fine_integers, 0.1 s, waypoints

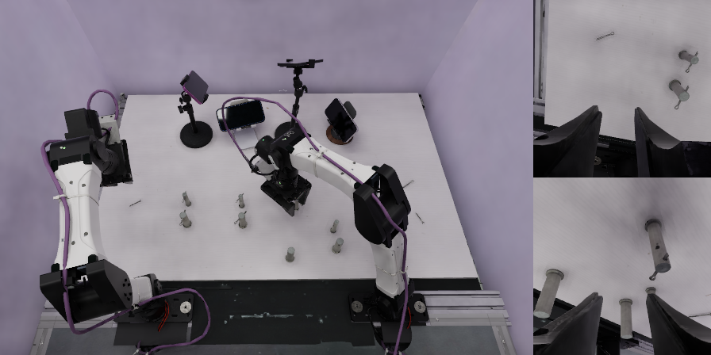R 258 -68 88, 0 -2 -100, 74 -67 2, 40. L 266 372 222, 49 10 -87, 21 -98 0, 30. Camera -183 13 960, 52 0 -85, 0 -100 0
25787,-6774,8841,28510,12676,-115,4021,26608,37155,22192,-29680,-3091,-7895,3022

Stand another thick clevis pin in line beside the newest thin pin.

22754,-6774,10019,27783,14345,-27,4140,26610,37131,22171,-29610,-3176,-7882,3034
